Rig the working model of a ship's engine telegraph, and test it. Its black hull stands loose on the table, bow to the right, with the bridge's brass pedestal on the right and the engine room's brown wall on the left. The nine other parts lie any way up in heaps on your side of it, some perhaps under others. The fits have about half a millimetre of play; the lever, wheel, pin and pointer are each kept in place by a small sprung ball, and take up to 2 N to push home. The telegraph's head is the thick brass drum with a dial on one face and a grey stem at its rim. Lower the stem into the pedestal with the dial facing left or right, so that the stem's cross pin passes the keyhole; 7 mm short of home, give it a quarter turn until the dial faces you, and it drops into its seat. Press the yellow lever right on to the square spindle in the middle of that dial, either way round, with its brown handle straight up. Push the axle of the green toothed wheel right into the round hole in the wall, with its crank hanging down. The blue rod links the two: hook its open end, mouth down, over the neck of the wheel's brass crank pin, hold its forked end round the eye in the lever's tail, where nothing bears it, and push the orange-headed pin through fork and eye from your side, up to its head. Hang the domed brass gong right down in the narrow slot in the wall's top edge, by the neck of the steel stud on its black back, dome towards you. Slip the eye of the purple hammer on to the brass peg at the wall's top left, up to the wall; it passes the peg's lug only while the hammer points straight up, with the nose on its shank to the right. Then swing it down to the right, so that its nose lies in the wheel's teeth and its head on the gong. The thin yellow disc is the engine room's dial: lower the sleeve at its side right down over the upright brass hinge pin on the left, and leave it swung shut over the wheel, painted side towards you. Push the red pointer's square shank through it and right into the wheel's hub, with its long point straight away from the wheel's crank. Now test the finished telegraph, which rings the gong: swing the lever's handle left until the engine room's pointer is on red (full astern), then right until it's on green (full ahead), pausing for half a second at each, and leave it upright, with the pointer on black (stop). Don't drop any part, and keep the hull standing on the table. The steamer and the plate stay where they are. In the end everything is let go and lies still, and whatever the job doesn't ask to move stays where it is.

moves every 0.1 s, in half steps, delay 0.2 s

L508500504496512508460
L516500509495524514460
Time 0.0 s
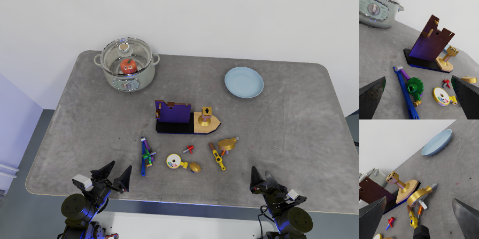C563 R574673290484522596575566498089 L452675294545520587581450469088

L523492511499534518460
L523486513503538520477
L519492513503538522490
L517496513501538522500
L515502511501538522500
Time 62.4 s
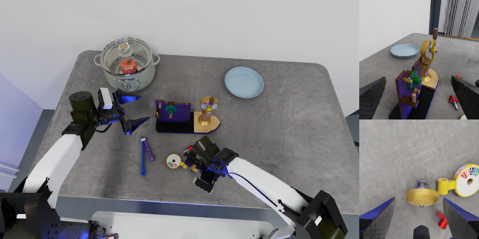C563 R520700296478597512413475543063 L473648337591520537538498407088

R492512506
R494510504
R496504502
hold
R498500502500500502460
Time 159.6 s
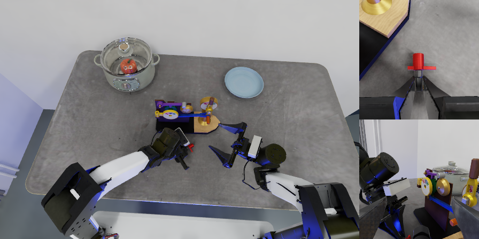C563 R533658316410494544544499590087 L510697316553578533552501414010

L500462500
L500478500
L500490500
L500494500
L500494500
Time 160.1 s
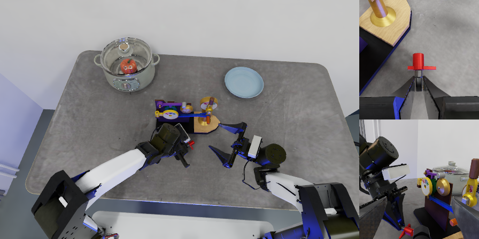C563 R533658316410494544544499590087 L510690315553578533551501414010

L500494502
L502494502
L502496500
hold
hold
hold
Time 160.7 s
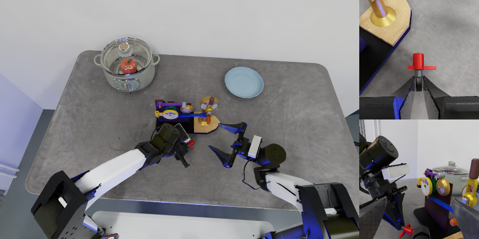C563 R533658316410494544544499590087 L510690315553578533552501414010

hold
R485502483504498494460 L495480488504514504491
R472506467509494488460 L493460476506528510491
R465506448515490479460 L490448466509538514491
R467506438519488475473 L488450461509540516491
R480506457513492481485 L490474470505528512491
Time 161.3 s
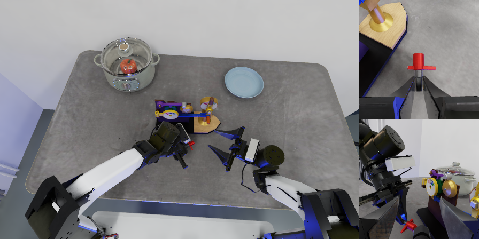C563 R529658311408498540540492591042 L509682313553579530541507409010

R486508455511492481495 L492472468505530510491
R485502441515488477500 L490462462507536514491
R484496431519484473500 L490448458509542514491
R487500435517486473500 L490450456507542516491
R490504458509490482500 L490474468503528512491
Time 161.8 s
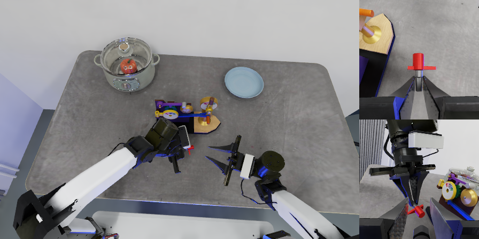C563 R524656297406508533529472591028 L507671306552582522516516403010

R485506489504496492500 L492478470503526510491
R478506503 L493476472503526510491
R476500505 L495472472504526508491
R484494505 L495482478502520506491
R492494504 L495486480500518504491
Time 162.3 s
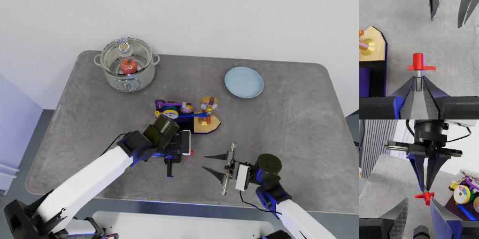C563 R520657293405515529523466591028 L505663300548586515493521403010

R496494502 L497486482500516504491
R498494500 L499488482500514504491
R498494500 L499490484500512504491
R498494500 L497490486500512504491
R498494500 L495490488500512504491
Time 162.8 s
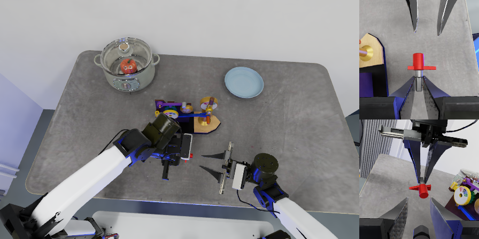C563 R519658293405515529523466591028 L505660298547587513484523404010

R500496500 L495492488500510504491
L497498490498508502491
L500502494
L500504496
L502504496
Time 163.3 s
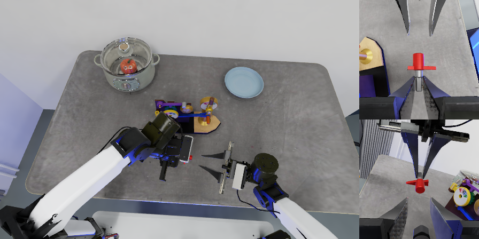C563 R519657293405514529523466591028 L504657297546588511478523405010

L502502496
L500502496
L500502496
hold
hold
hold
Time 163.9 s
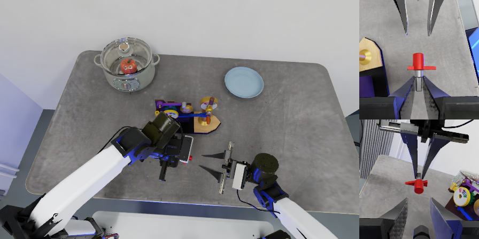C563 R519657293405514529523466591028 L504658296546588510477523405010

hold
R484500503
R472502505
R476502507
R482502509
R482500509
